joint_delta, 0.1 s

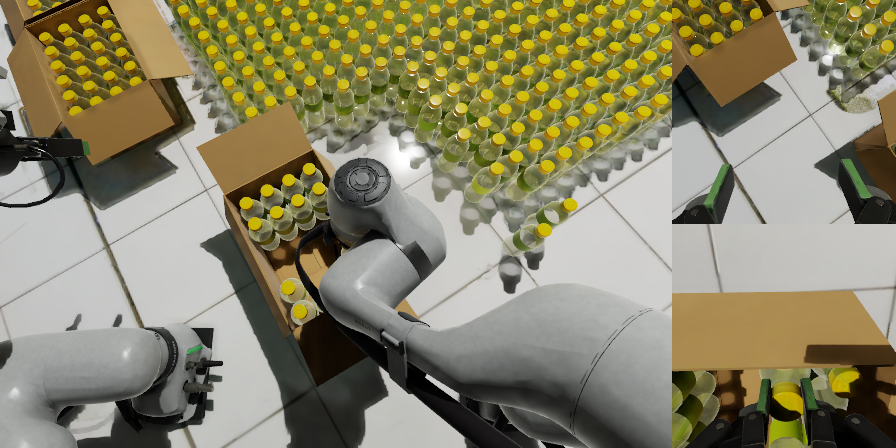R joints 21 -20 35 -153 18 135 103, 225 -54 191, -1 2 -100, -86 -51 0, 30. L joints 5 -63 7 -161 2 127 10, 349 446 403, 48 1 -88, 1 -100 0, 91. Camera 59 -45 929, 28 4 -96, 1 -100 -4

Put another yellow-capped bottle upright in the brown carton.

R493511511485491526512470
